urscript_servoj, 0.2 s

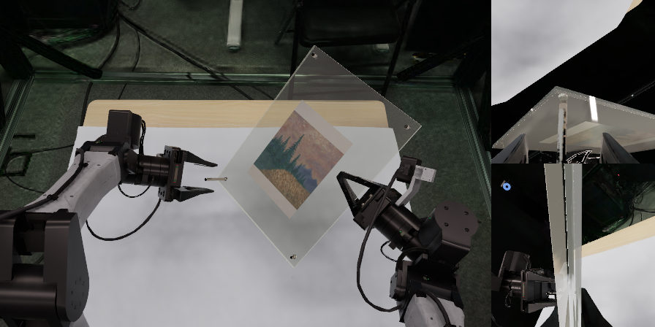R joints -17 63 26 30 -55 43, 326 -183 228, 77 63 -7, 38 -54 -75, 5. L joints -2 109 74 -37 64 -74, 381 65 131, 10 -90 -42, 83 -15 54, 49. Camera -4 -15 849, 50 1 -86, 0 -100 -1
servoj([-0.2917, 1.0958, 0.4504, 0.5206, -0.9683, 0.7485]) # right
rq_move(242) # right
servoj([-0.0435, 1.9001, 1.2914, -0.6454, 1.1145, -1.2889]) # left
rq_move(127) # left

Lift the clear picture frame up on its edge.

servoj([-0.2938, 1.0957, 0.4530, 0.5043, -0.9578, 0.7396]) # right
rq_move(255) # right
servoj([-0.0914, 1.7698, 1.2148, -0.5407, 0.9258, -1.5857]) # left
rq_move(128) # left
